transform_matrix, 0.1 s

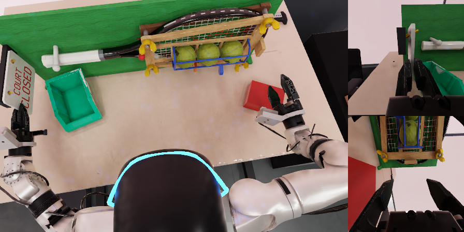R 300 -326 140, 99 14 2, -2 -2 100, 69. L 300 378 161, 99 2 13, 2 -100 2, 5. Camera 59 -4 692, 31 -4 -95, -11 -99 0
right matrix: -0.139 -0.018 0.990 0.300 0.990 -0.020 0.139 -0.326 0.017 1.000 0.020 0.140; gripper: 0.069
left matrix: -0.135 0.023 0.991 0.300 0.012 -1.000 0.025 0.378 0.991 0.016 0.135 0.161; gripper: 0.005

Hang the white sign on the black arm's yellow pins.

right matrix: -0.140 -0.019 0.990 0.300 0.990 -0.022 0.140 -0.326 0.019 1.000 0.022 0.140; gripper: 0.071
left matrix: -0.133 0.024 0.991 0.300 0.006 -1.000 0.025 0.383 0.991 0.009 0.133 0.158; gripper: 0.000
